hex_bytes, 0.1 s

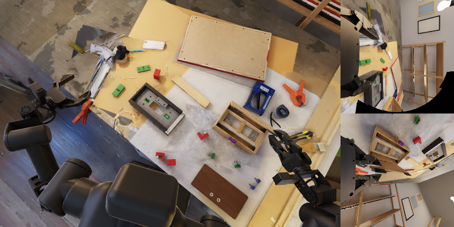R 444 745 139, -22 44 87, 19 -86 48, 31. L -373 746 375, 64 26 73, 75 3 -66, 108. Camera 957, 1 96 29, 100 -1 0

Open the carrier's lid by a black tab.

7D783881A81F7FB820B93800800800800800800000
